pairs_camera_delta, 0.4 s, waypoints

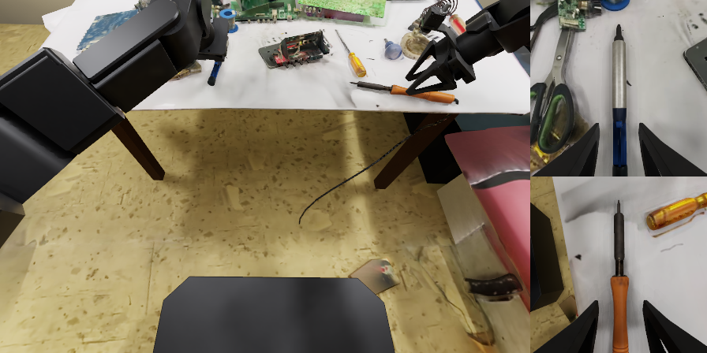R 311 -198 498, -50 30 81, 25 -84 47, 42. L -116 -272 530, 6 -6 100, 99 11 -5, 38. Base. Camera 365, 0 -50 -87

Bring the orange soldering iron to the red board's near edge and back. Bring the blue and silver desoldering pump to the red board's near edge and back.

R: position x=-1 y=+7 z=+14 rotation rx=-0.3 ry=+0.0 rz=+0.1 grip=-1 | L: position x=-4 y=+8 z=+15 rotation rx=-0.1 ry=-0.3 rz=-0.2 | base forward=+0 left=+0 turn_left=+0.0
